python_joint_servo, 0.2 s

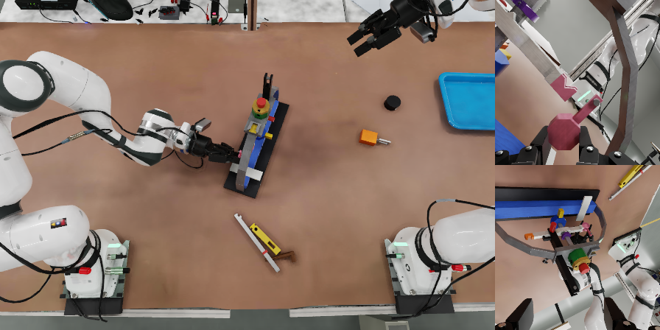R joints 3 1 3 -108 52 92 99, 485 -252 428, -26 76 -59, -91 2 42, 69. L joints 15 54 -43 -128 -77 121 122, 296 61 108, -35 -94 0, -67 25 70, 30. Camera -88 36 1046, 36 0 -93, -1 -100 0
right.servo_j([0.059, 0.025, 0.049, -1.892, 0.908, 1.612, 1.723])
right.gripper.move(0.069)
left.servo_j([0.269, 0.936, -0.748, -2.241, -1.338, 2.117, 2.135])
left.gripper.move(0.030)

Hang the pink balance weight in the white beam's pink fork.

right.gripper.move(0.070)
left.servo_j([0.242, 0.958, -0.763, -2.220, -1.363, 2.144, 2.141])
left.gripper.move(0.000)
